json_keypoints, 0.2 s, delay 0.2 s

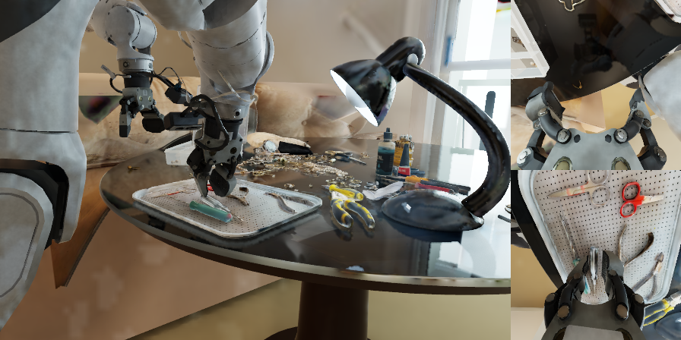R 219 -171 28, 0 33 -95, 100 -4 -1, 22. L 218 134 94, 0 -7 -100, -80 -60 4, 120. Camera -97 -686 198, 62 76 -21, 78 -63 1
{"right": {"points": [218.3, -210.2, 141.7, 197.7, -170.3, 28.4, 239.9, -171.8, 28.1]}, "left": {"points": [218.1, 142.3, 213.9, 162.5, 91.9, 97.0, 274.0, 176.5, 91.4]}}

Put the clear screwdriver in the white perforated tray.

{"right": {"points": [232.7, -209.5, 210.6, 175.9, -168.4, 97.4, 291.0, -173.0, 96.7]}, "left": {"points": [218.2, 142.5, 214.0, 162.4, 92.0, 97.0, 274.3, 176.8, 91.4]}}
